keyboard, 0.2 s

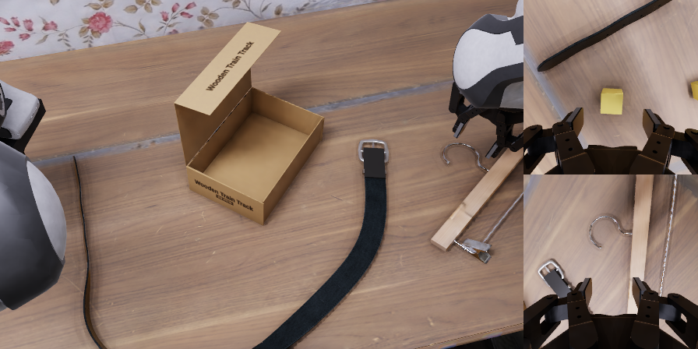R 322 744 628, -8 99 8, 77 12 -63, 47. L -385 803 590, 1 100 0, -22 0 -98, 66. Camera 871, 0 80 60, 100 0 0

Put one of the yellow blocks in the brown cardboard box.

R> d21 f21 k1 e1 l2 z5
